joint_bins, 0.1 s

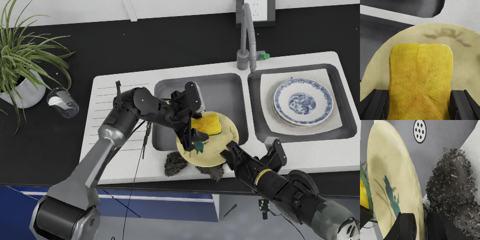R joints 44 90 -46 -1 -6 93, 304 4 140, 61 59 -54, -37 -39 -84, 5. L joints -17 104 -88 -34 63 68, 375 74 178, 17 -56 -81, -96 -28 -1, 45. Camera 19 -8 855, 48 17 -86, 7 -98 -16

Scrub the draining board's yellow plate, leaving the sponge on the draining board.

128 128 128 128 128 128 0 128 128 128 128 128 128 104
